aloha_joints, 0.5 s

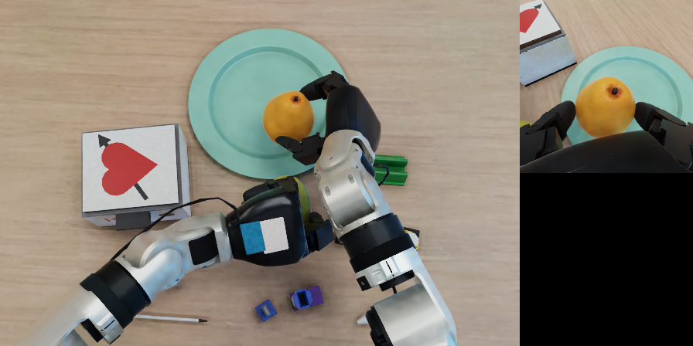R joints -59 -2 12 37 -14 46 -19, 402 -30 89, 29 68 -67, 90 -43 -5, 63, tips -11 43 136, -13 116 130, -46 39 61. L joints -45 31 -50 15 91 -18 33, 269 -19 69, 45 -25 -86, -18 -97 18, 49, tips 5 55 126, 6 113 132, 44 45 57. Camera 145 10 728, 27 1 -96, -1 -100 -2
[-0.788, 0.546, -0.877, 0.259, 1.583, -0.320, 0.576, 0.52, 0.005, 0.055, 0.126, 0.006, 0.113, 0.132, 0.044, 0.045, 0.057, -1.028, -0.027, 0.208, 0.646, -0.241, 0.810, -0.339, 0.66, -0.011, 0.043, 0.136, -0.013, 0.116, 0.130, -0.046, 0.039, 0.061]

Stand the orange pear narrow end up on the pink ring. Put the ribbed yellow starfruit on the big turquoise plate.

[-0.787, 0.546, -0.865, 0.246, 1.578, -0.317, 0.579, 0.38, 0.006, 0.055, 0.126, 0.006, 0.113, 0.132, 0.044, 0.045, 0.057, -1.027, -0.033, 0.217, 0.635, -0.258, 0.817, -0.335, 0.44, -0.011, 0.043, 0.136, -0.013, 0.116, 0.130, -0.046, 0.039, 0.061]
